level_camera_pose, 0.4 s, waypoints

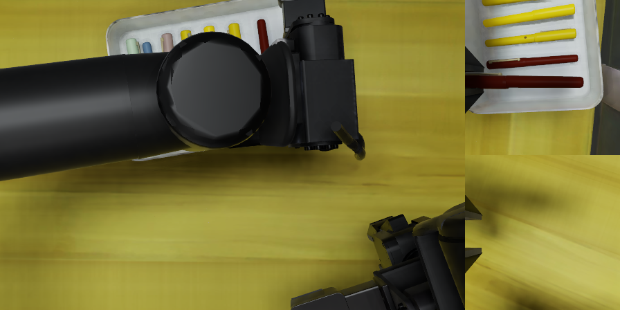R 164 585 -96, 0 100 0, -34 0 94, 31. L 65 611 66, 3 100 2, 100 -3 7, 17. Camera 698, -2 100 2, 100 2 0
R541646226500600500466500594031 L516653267503600502600497507017

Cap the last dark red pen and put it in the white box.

R541646226500600500466500594032 L518652269501600501599499514000
